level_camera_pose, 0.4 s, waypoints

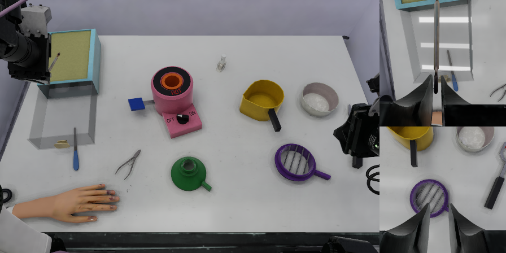R 331 506 287, -9 57 82, 99 0 10, 21. L -342 507 430, -11 84 53, 99 11 2, 8. Camera 727, 0 86 51, 100 -1 0
R583627322491557582599500510021 L415627357489584553599511502008

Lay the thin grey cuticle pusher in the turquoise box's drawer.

R583627322491557582599500511022 L410660355491582556599501515000
